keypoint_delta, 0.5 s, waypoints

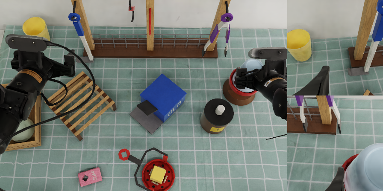R 288 714 395, -1 70 71, 100 -1 3, 76. L -239 634 410, 11 52 85, 99 0 -13, 94. Camera 862, -2 91 41, 100 2 0

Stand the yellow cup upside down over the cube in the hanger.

R500466466497501498506500498 L424561620463541495453540446
